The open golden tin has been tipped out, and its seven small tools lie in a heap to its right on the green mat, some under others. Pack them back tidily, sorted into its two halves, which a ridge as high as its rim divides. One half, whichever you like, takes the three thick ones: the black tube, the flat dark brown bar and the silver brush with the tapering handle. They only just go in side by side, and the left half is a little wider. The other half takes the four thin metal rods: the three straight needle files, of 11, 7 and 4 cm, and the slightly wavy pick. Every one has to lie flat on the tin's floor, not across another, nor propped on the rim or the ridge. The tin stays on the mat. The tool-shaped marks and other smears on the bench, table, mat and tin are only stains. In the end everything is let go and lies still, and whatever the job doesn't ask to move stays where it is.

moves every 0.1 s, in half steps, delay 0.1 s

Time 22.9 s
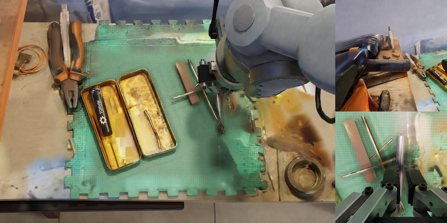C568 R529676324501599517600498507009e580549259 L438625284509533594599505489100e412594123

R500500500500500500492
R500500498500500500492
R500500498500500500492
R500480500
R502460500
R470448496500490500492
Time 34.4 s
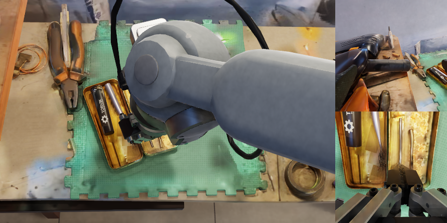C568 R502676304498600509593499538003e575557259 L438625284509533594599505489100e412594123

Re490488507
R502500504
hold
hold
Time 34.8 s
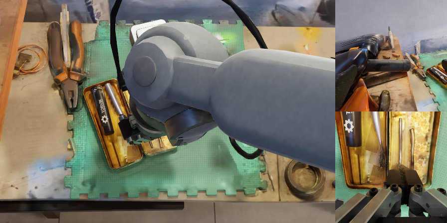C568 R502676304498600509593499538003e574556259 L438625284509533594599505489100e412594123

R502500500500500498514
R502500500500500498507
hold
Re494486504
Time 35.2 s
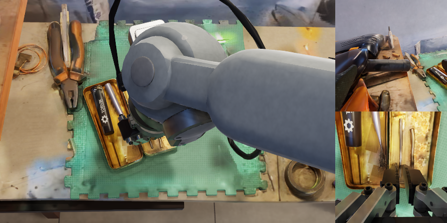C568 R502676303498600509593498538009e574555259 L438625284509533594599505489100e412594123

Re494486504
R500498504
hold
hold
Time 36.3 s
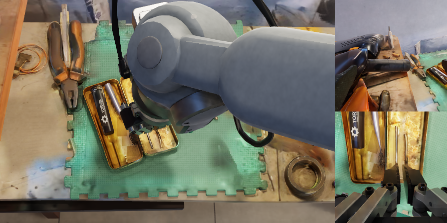C568 R506667309497599511593499538009e576549260 L438625284509533594599505489100e412594123

R571482610514502505500e508464502
R572498596514502501500
R558510567510504501500
R524510529
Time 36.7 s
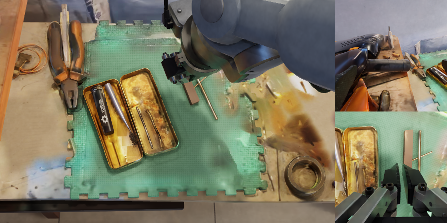C568 R517666327494598520593499537009e579544260 L438625284509533594599505489100e412594123

R513506509e496494502
Re494492502
hold
hold
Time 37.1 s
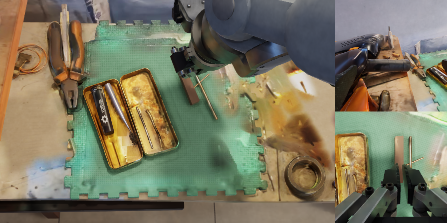C568 R518666327494598520593499536009e579544260 L438625284509533594599505489100e412594123

hold
R500516504502500500512
R498532506502500500512
R498540502500500498509
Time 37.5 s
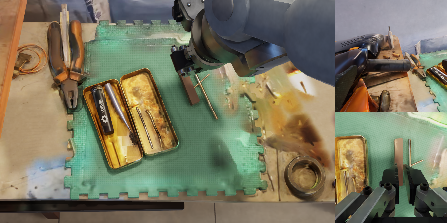C568 R517670328494597521593498537019e576546260 L438625284509533594599505489100e412594123

R500538504e468510508
R500528506e470502508
R506522508
R504514506
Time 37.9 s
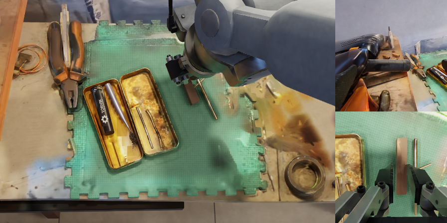C568 R517675329494598521593498536020e573548261 L438625284509533594599505489100e412594123

R502512502
R500506500
Re492494502
hold
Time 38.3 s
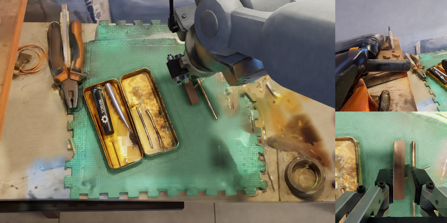C568 R517676329494598521593498536020e572548261 L438625284509533594599505489100e412594123

hold
hold
hold
hold
R500502500500500500480
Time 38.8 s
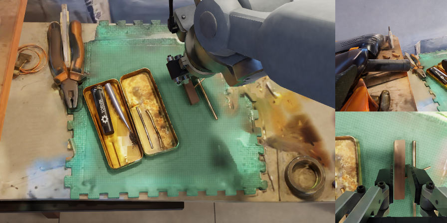C568 R517676329494598521593498536017e571548262 L438625284509533594599505489100e412594123

R500502500500500500480
R500502498500500500487
R500502498500500500487
R500502498500500500487
hold
R500502496
R500502496
R502502496
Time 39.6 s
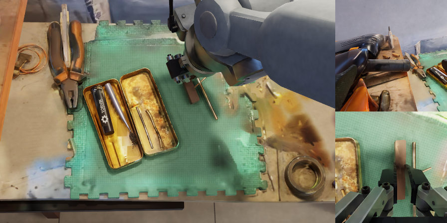C568 R517676329494597522593498536014e572547262 L438625284509533594599505489100e412594123

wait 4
R502482498
R500464498
R477450485
R456450467498502502490
R422466437498502502490
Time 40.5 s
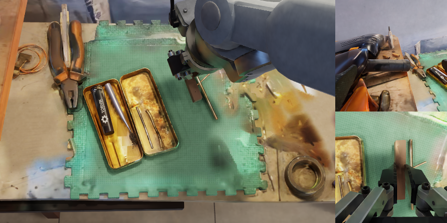C568 R515669326495598521594497535014e573543262 L438625284509533594599505489100e412594123

R407478421500504502490
R396494408498502502490
R399502412496502502490
R426510434498502500490
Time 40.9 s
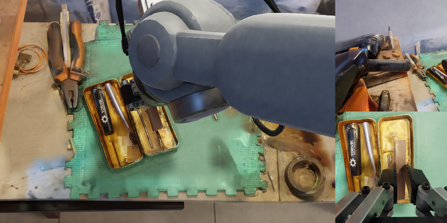C568 R498666311496598521595497531014e570542262 L438625284509533594599505489100e412594123

R447514453498502500490
R475508477e500530496
R488500493e510524495
R496498500
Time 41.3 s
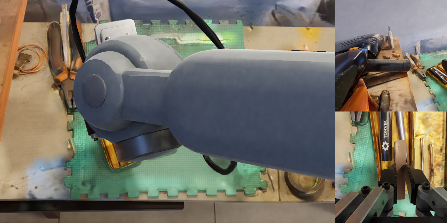C568 R491668305496598520595497530014e567545263 L438625284509533594599505489100e412594123

hold
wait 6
R498508500500494500490
R496518500500490500490
R500530498500494500490
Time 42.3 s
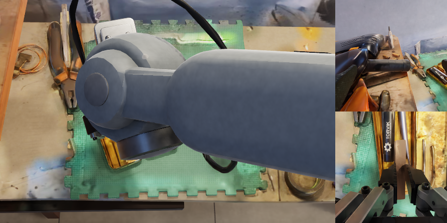C568 R491669305495598520594498533014e567548262 L438625284509533594599505489100e412594123

R502536498
R502530498e502532494
R500522496e504528494
R498510496
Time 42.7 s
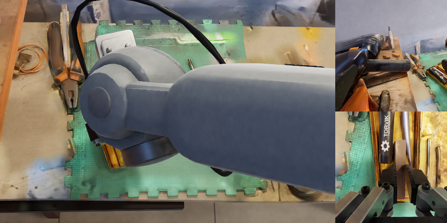C568 R491675305495598520594498534014e566551262 L438625284509533594599505489100e412594123

hold
hold
hold
R500500502500500500514
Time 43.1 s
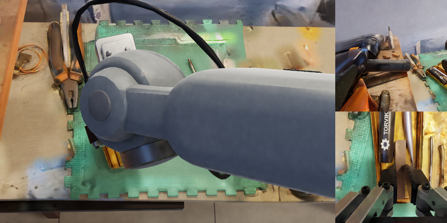C568 R491675305495598520594498534015e567553262 L438625284509533594599505489100e412594123

hold
hold
R498498498500498500495
R498498498500498500491
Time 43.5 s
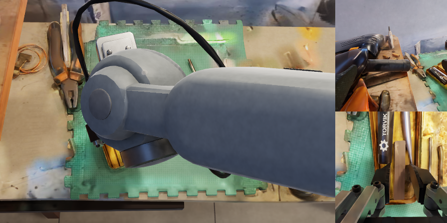C568 R491675305495598520594498534025e567553262 L438625284509533594599505489100e412594123

R498500498500500500493
hold
hold
hold
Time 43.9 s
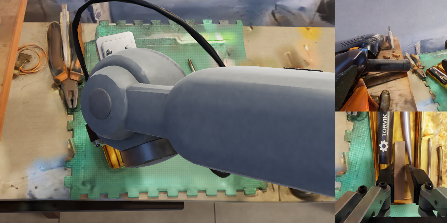C568 R491675305495598520594498534018e567551262 L438625284509533594599505489100e412594123

R498480498
R498460498
R525448515500498502500
R552452529500496500500
R591466551500496500500
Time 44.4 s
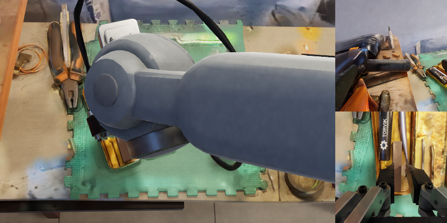C568 R497666309494598519593499536018e574546261 L438625284509533594599505489100e412594123

R608478560500494500500
R626494565500496498500
R622502565500496498500
R593512549500496498500
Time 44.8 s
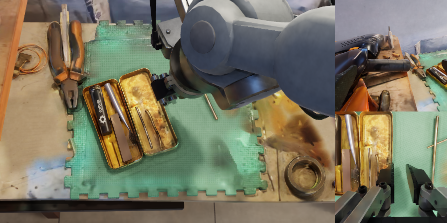C568 R519665320493598519591499541018e582542259 L438625284509533594599505489100e412594123

R570516536
R531510514e490482505
R516506505e486480507
R504498504
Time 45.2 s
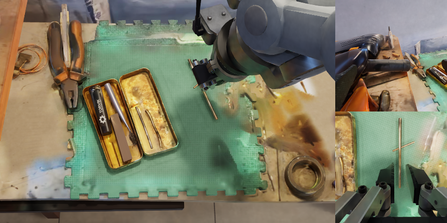C568 R525667323493598518591498541018e584541258 L438625284509533594599505489100e412594123

hold
hold
hold
R500516504494498496495
R498532508488498495495
